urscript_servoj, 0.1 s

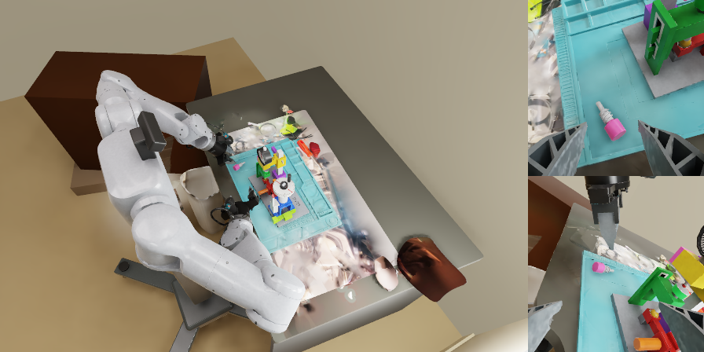R joints -13 -37 -48 -123 23 -10 -29, 273 32 101, 39 86 -31, 85 -21 48, 81. L joints 99 -16 -64 -141 -89 38 53, 317 206 86, 54 -6 -84, -29 -95 -12, 44. Camera 68 -577 1118, 26 51 -82, 89 -45 0
servoj([-0.2191, -0.6514, -0.8399, -2.1452, 0.4017, -0.1664, -0.5130]) # right
rq_move(5) # right
servoj([1.7290, -0.2830, -1.1135, -2.4525, -1.5612, 0.6599, 0.9303]) # left
rq_move(120) # left

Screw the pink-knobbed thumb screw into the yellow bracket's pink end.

rq_move(0) # right
servoj([1.6985, -0.4231, -1.0881, -2.4558, -1.6739, 0.6310, 1.1545]) # left
rq_move(125) # left
